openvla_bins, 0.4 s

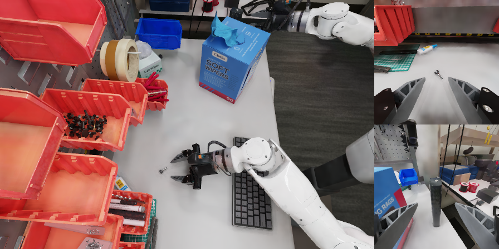R 267 -433 855, -82 -27 50, 50 -77 40, 78. L -45 156 701, -86 23 45, 1 -89 46, 47. Camera 731, 0 -46 -89

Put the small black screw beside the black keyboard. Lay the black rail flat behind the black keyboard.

126 127 129 128 128 129 255 128 128 128 127 127 127 156
